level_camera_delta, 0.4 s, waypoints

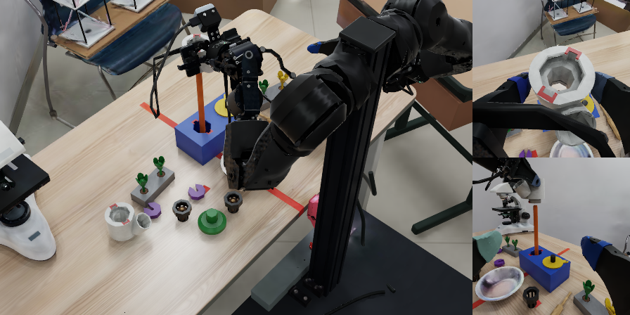R 175 895 1098, -97 -24 -2, -2 0 100, 90. L -82 819 1048, -47 45 76, 85 -1 53, 64. Camera 1126, 0 74 67, 100 0 0

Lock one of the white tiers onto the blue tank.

R500500500500500500501 L499631499498501500459
